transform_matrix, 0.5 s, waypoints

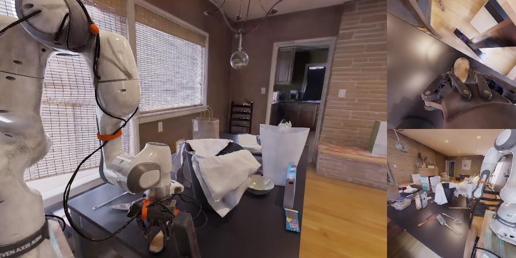R 323 -129 17, -6 -5 -100, -64 77 0, 49. Camera 14 -598 537, 70 69 -21, 70 -71 2
matrix: -0.765 -0.641 -0.064 0.323 -0.639 0.767 -0.055 -0.129 0.085 -0.001 -0.996 0.017; gripper: 0.049

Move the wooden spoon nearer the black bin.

matrix: -0.768 -0.637 -0.065 0.325 -0.634 0.771 -0.062 -0.131 0.089 -0.007 -0.996 0.015; gripper: 0.008
